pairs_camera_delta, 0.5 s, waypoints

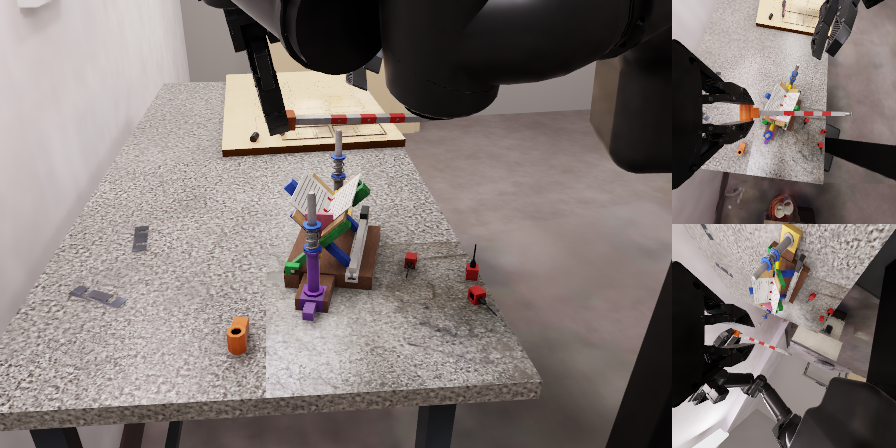R 46 -236 866, 0 78 -63, 44 -56 -70, 32. L -79 -138 718, 14 72 68, 24 64 -73, 30. Camera 499, 0 -88 -48

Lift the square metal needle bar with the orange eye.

R: position x=+8 y=+16 z=-30 rotation rx=-6.0 ry=+12.8 rz=-8.6 grip=-1 | L: position x=+55 y=-26 z=+26 rotation rx=+2.7 ry=+13.1 rz=+10.9 grip=-30
